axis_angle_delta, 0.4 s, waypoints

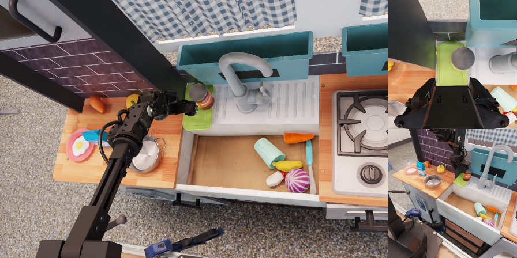R 377 37 246, 39 0 -92, 0 -100 0, 52. Camera 147 -253 838, 27 38 -88, 10 -93 -37

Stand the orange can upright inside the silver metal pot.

position: 2.9 -2.1 -0.8; rotation: 0.18 -0.79 -0.59 1.0; gripper: 5.3
